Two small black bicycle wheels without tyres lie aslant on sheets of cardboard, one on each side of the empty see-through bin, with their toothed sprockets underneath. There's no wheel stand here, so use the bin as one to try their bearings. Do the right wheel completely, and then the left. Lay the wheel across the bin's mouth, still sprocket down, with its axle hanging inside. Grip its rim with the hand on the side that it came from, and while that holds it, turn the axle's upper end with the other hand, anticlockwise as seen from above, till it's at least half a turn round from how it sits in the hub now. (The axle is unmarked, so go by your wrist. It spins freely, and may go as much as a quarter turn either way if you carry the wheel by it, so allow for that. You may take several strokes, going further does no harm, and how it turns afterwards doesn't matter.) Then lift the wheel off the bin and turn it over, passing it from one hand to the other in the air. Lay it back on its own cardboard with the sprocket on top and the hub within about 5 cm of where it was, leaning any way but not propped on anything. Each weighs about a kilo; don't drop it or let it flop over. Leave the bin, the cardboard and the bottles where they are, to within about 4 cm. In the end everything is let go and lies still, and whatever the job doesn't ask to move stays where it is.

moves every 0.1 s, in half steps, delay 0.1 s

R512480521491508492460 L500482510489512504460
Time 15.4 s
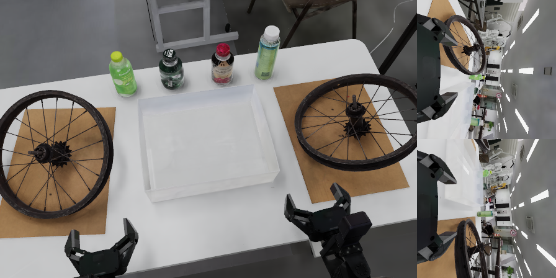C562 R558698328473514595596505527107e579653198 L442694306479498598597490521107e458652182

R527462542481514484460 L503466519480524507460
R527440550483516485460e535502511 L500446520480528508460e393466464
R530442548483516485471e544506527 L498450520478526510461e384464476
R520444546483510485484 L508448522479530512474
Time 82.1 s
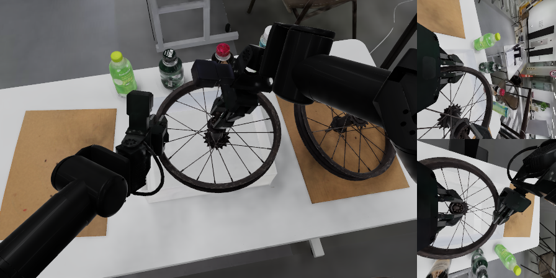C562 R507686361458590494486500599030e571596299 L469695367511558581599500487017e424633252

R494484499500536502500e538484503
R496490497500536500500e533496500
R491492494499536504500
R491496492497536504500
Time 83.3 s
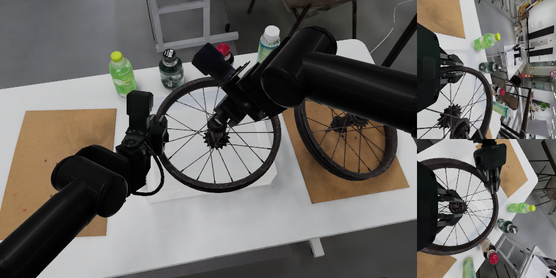C562 R507683363467590529565499576030e581598299 L469695367511558581599500487017e424633252

R495500495498536502500e502540490
R493502495497538504500
R497500495500536502500
R497500495500536502500
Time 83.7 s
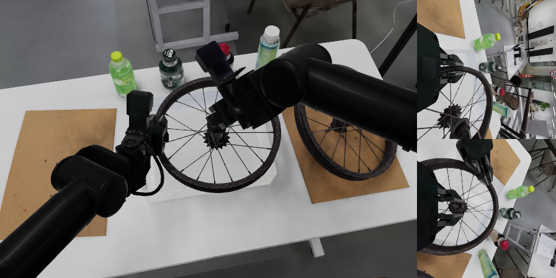C562 R507683363477590537583498555030e581604297 L469695367511558581599500487017e424633252

R495500495498536502500
R495502495498536502500
R493500495500536502500
R495502493500536502500
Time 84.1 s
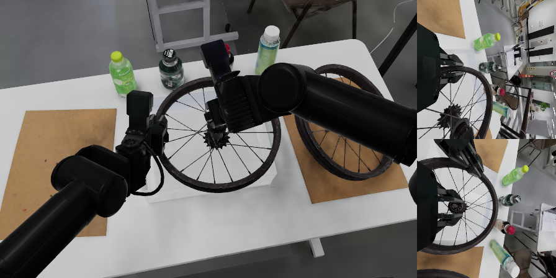C562 R508683363488590542595498530030e580610295 L469695367511558581599500487017e424633252

R493500493500536502500
R493500495498536502500
R491500494497536504500
R493500495500536502500
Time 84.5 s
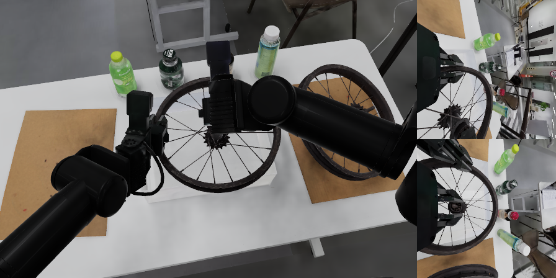C562 R508683363500590544600499502030e577615293 L469695367511558581599500487017e424633252

R495502493500536502500
R493502493500536502500
R497502495498538502500
R494502497498536502500
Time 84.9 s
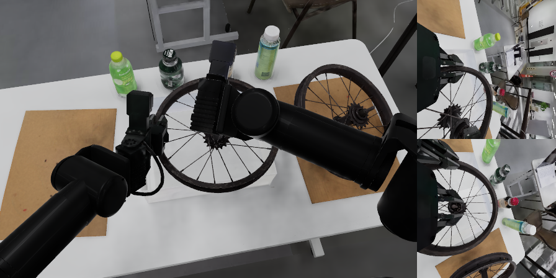C562 R508684362512590542597499474030e571619291 L469695367511558581599500487017e424633252

R496502497500536500500
R496504497500538500500
R495506495500538502500
R496502497500520502500
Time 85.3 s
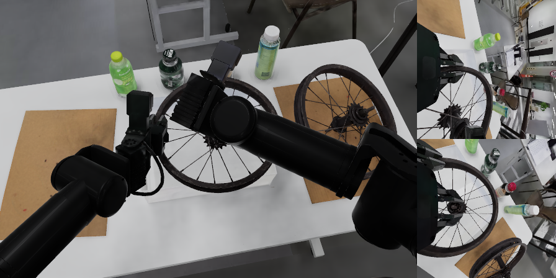C562 R508684362523590538586500448030e564620290 L469695367511558581599500487017e424633252

R496500497e493490505
Re501488506
R499494504
R498496500
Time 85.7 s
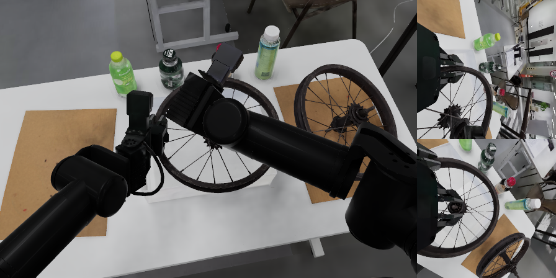C562 R508685362523590537585500447030e562620290 L469695367511558581599500487017e424633252

R498498500
hold
hold
hold
R500500500500500500470
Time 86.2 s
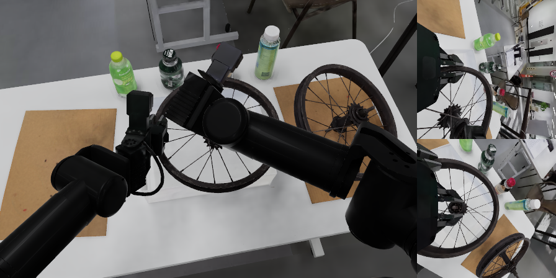C562 R508685362523590537585500447030e562620290 L469695367511558581599500487017e424633252

R500500500500500500470
R500500500500500500482
R500500500500500498492
R500500500500500498491
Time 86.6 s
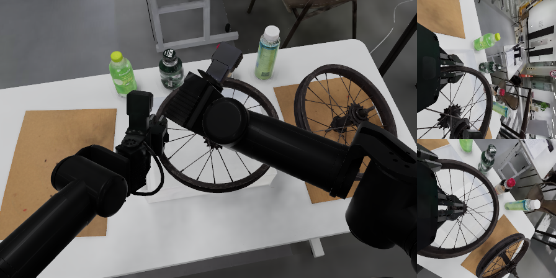C562 R508685362523590537585500447010e562620290 L469695367511558581599500487017e424633252

R500500500500500500491
R500500500500484500491
R498500500500468500491
R498500500500462500491
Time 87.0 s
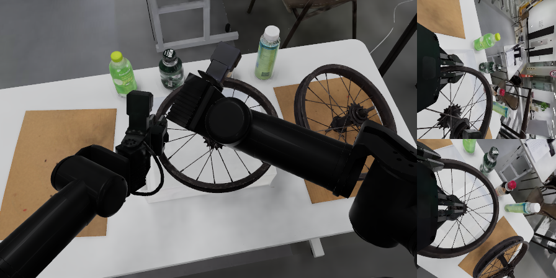C562 R507685362519590539590500457010e565619290 L469695367511558581599500487017e424633252

R500502500500462500491
R500502500500462500491
R500502500500462500491e534474515
R500502500500462500491e530472514
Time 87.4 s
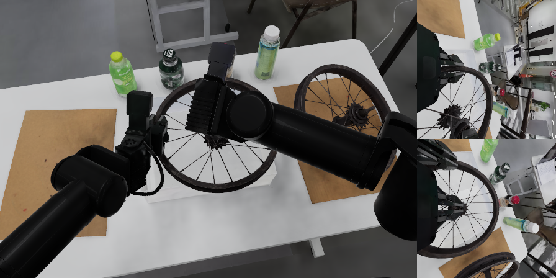C562 R507685362507590543599500484010e573617293 L469695367511558581599500487017e424633252

R500502500500462498491
R500502500500462498491
R500502500500462500491
R500502500500462500491
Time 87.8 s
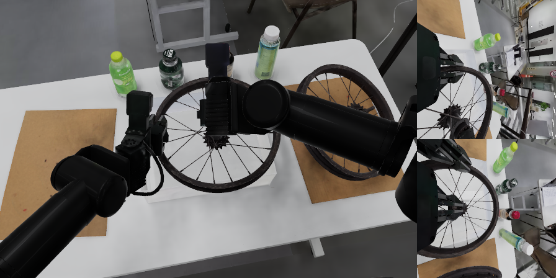C562 R507685362495590543599500513010e578611295 L469695367511558581599500487017e424633252

R500502500500462500491
R500502500500464500491
R500502500500464500491
R500502500500462498491
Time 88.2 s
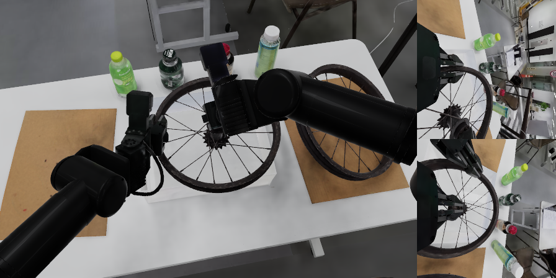C562 R506685362483590540592500540010e580606297 L469695367511558581599500487017e424633252

R500502500500462498491
R502502498500464500491
R502502498500464500491
R502502498500462498491
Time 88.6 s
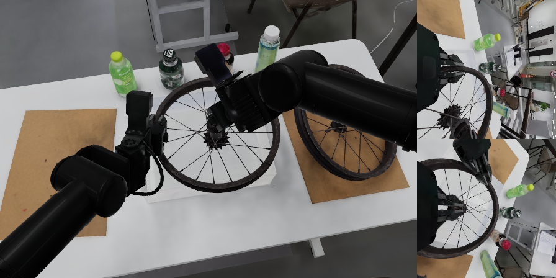C562 R506685362472590534577500564010e581601298 L469695367511558581599500487017e424633252

R502502498500462498491
R502502498500464498491e497490504
R502502498500464498492e498492502
R502502498498464498492
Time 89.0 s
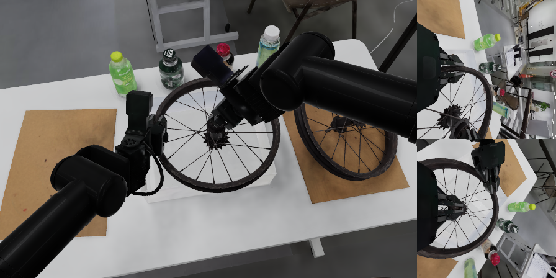C562 R506685362463589526556499583009e581598299 L469695367511558581599500487017e424633252

R502502498498462498492
R502502498500462498492
R502504498500464500492
R502504498500464498492
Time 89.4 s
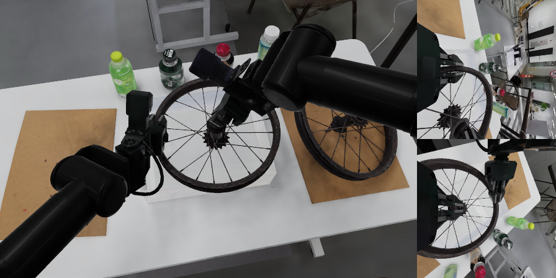C562 R506685362458590514531500595009e579596300 L469695367511558581599500487017e424633252

R502504498500464498491
R502502498500462498492
R502504498500462498492
R502504498500464498492
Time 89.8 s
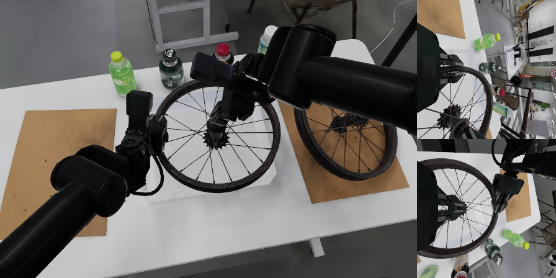C562 R506685361456590502503500600009e577596300 L469695367511558581599500487017e424633252

R502504500500464498492e478524496
R502504500500462500492e473530493
R500504500500464502492
R500504502500480500492
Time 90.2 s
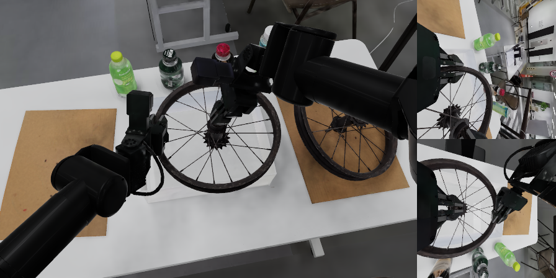C562 R506685361457590489475500597009e572599299 L469695367511557581599500487017e424633252

R502504502
hold
hold
hold
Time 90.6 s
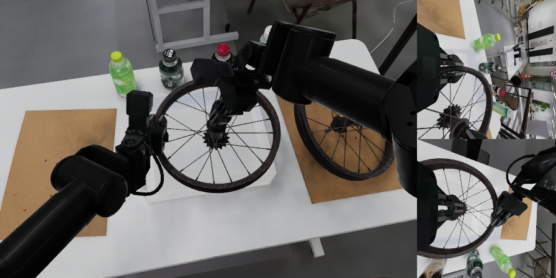C562 R506685361457590488473500596009e570601298 L469695367511557581599500487017e424633252

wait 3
L500502500500500500529
L500502500500500500529
L500502500500500500524
L500502500500500500507
hold
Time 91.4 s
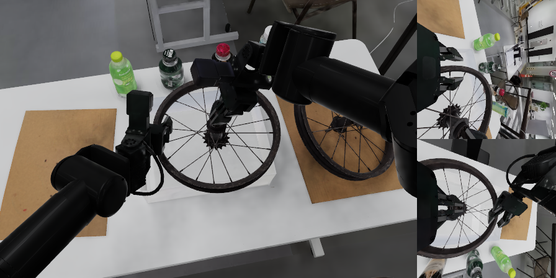C562 R506685361457590488473500596009e570601298 L469695368511557581599500487045e424633252

hold
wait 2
L493476484500500498500
L484452468
L482458474500500498500
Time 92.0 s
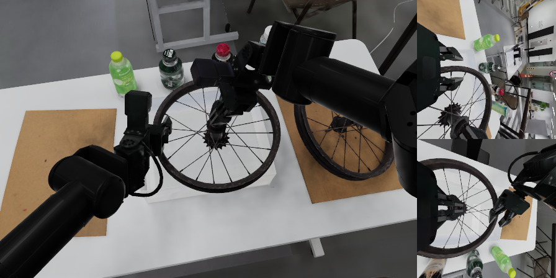C562 R506685361457590488473500596009e570600298 L468691365511557581599499487045e421632249

R502492500500504498492 L473466472500498490500
R502482500500508498492 L463466460499498484500
R500482500 L467476471500498490500
R498462502499510504492 L463482471500498488500
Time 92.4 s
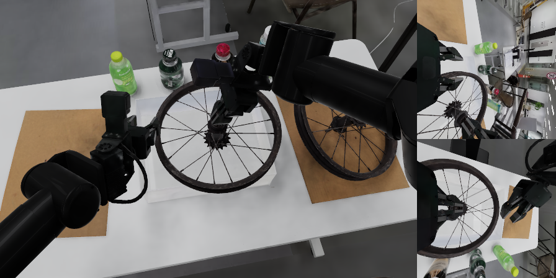C562 R507684361459591490477500597009e573598299 L461684359514556582599492488045e412628242

R494440501497518507492 L458478464502498480500
R489444504498510510492 L460488474500496490500
R484444509497512518492e535490500 L467490469498498487500
R491446504492522523492 L469478460500498476500
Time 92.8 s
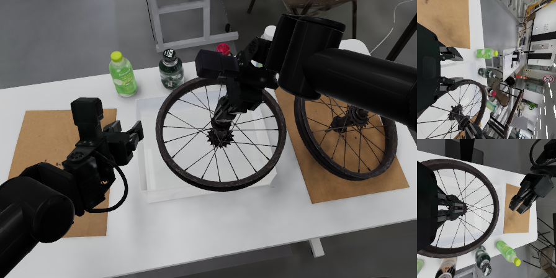C562 R508679360455589492488502599009e580595299 L456681354520554582597480489045e406625234

R494442501489528526492 L466476451501494472500
R494440501489526528492 L490478445500494469500
R492440500487524528492 L512480445500496467500
R494442501487526528492 L522478447500496467500
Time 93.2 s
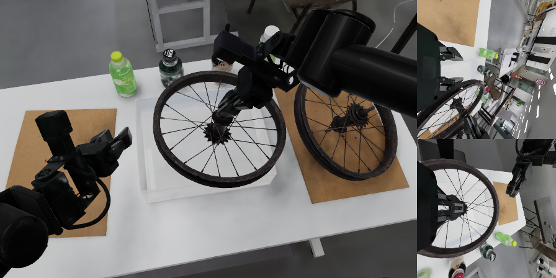C562 R510672360440580495508512599009e590595298 L452675345528547584591459493045e400622225

R492442500485524528492 L526480446500496467500
R490444498483522527492 L526480448500496467500e493500452
R490444500483524527492 L526484450500496469500e496500457
R492442499483524527492 L525482452500496469500
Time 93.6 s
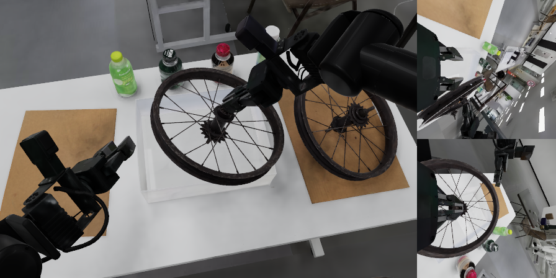C562 R512666359429570499525527593009e598596296 L457669336535538586579439495045e398621216

R492444499483522527492 L525484454499498471500
R490446498481520527492 L523482455499498473500
R491448496479520527492 L522484457499496473500
R490446498478520528492e523520486 L522484461500496476500
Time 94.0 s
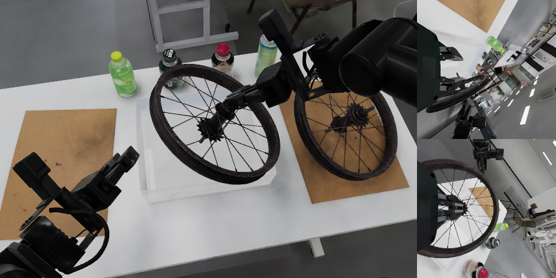C562 R513661358420560502535545582009e604599293 L461665328539529587565424496045e397620210

R490448498478518528492e521522486 L525484464499498473500
R488448498478518528492 L524484468499498471500
R489452496476518528492 L524484478500496469500
R489454496476516528492 L527484487500496467500
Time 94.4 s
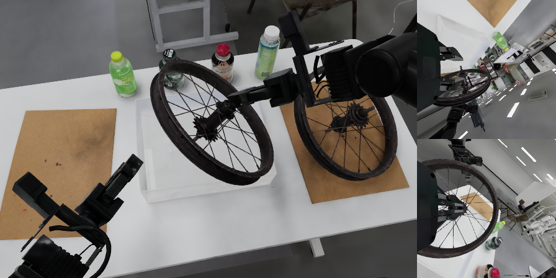C562 R514657356412548504538564566009e608603290 L465662322542521588548412498045e398621207

R491456494474514528492 L530482493502496466500
R491456496474514528492 L527482499500494465500
R492458499474514528492 L526484501500496465500
R490462498474514530492 L526482501502496468500e527536487
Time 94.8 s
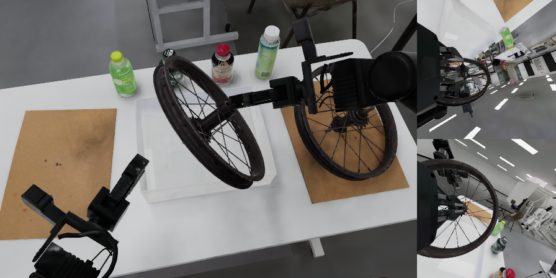C562 R514655353407537505534581547009e610606288 L471658322543509590525403497045e401626205

R489466496472512529492 L522488502501496472500e527536487
R491468496472510529492 L518492501499496473500
R489470496474508530492 L514494501498496477500
R487468495474508532492 L514492501500496478500
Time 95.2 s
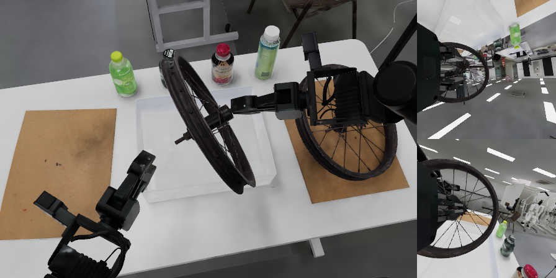C562 R514656351403524506525593526009e611611286 L474656322541501591507400498045e406632203

R483472493474506532492 L512492502501498482500
R485474495480504529492 L508496501500498488500
R486474497485502526492 L506498501500498492500
R486472499485502524492 L504498501500498492500
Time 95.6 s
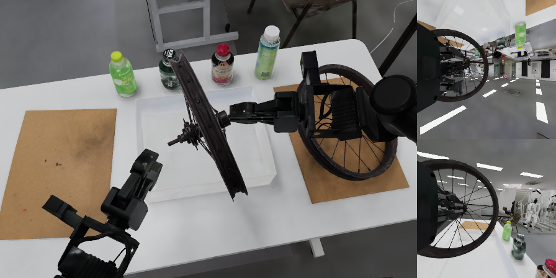C562 R513657348401512506512599510009e609615285 L476654322540496592497400497045e408634202

R486472499485504524492 L504498501500500492500
R486474497485504524492e485522495 L504498501499500494500
R488474500488502522492 L504498501499498494500
R489468506495502517492
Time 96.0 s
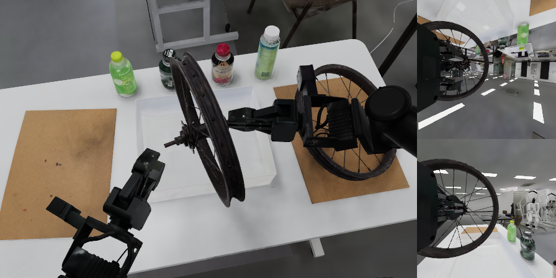C562 R512660345400504506504600498009e607618284 L477654323539494592493400497045e409635202

R492460513501502514492
R492458513502502513492
R492460513502502511492
R492460513502502511492
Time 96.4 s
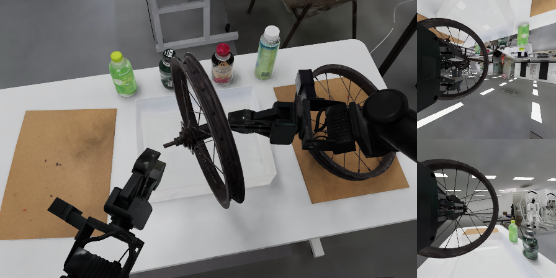C562 R512660345400503506503600497009e606619284 L477654323538494592492400497045e410636202

R492460513502502513492
R492470509502502509492
R495484505
R500492502
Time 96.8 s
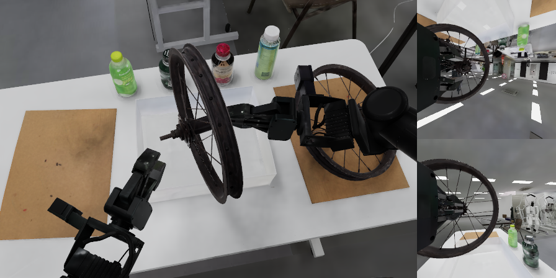C562 R511655347400498507498600498009e606619284 L477654323538494592492400497045e410636202

hold
hold
hold
hold
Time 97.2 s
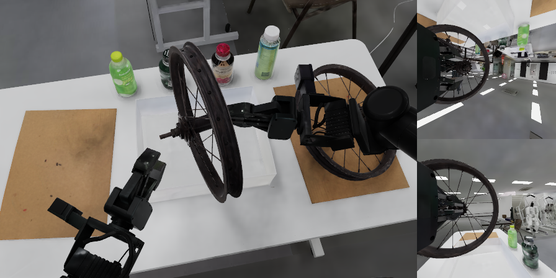C562 R511655347400498507498600498009e606619284 L477654323538494592492400497045e410636202

hold
hold
hold
hold
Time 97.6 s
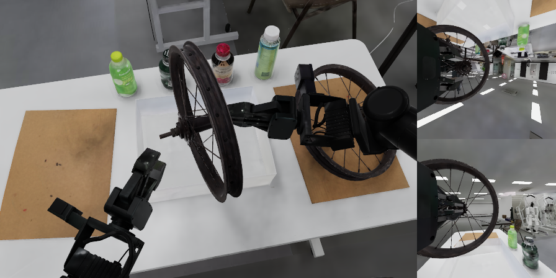C562 R511655347400498507498600498009e606619284 L477654323538494592492400497045e410636202

hold
L510498520502500500488
L517498538502502500488
L519498542502502500492
